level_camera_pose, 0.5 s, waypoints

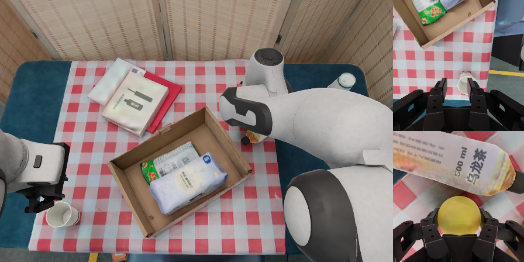R 173 836 423, 0 100 0, -62 0 -78, 57. L -317 588 122, 0 100 0, 2 0 -100, 32. Camera 869, -1 92 40, 100 1 0
R543709356500600500438500422057 L421647280500600500502500400032

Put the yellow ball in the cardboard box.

R543696355500600500438500422030
